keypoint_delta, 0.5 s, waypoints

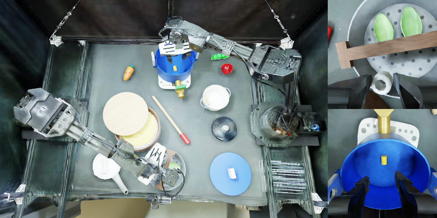R 54 796 464, -1 100 10, -99 0 -16, 43. L -29 869 44, 26 96 13, -46 24 -86, 29. Camera 924, 0 96 29, 100 0 0

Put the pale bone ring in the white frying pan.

R500534500506500503497501501 L465459472510493528481507480
